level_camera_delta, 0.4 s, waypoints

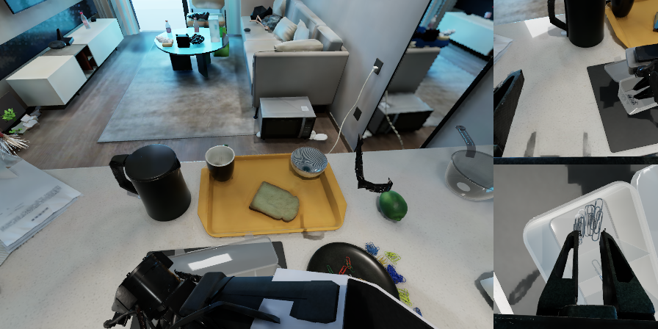R -146 512 76, -40 90 17, 23 -7 97, 16. L -285 288 -23, 7 26 96, 99 8 -9, 101. Camera 573, 0 74 68, 100 0 0

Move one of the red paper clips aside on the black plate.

R504479502501494497499 L500503500500500500500
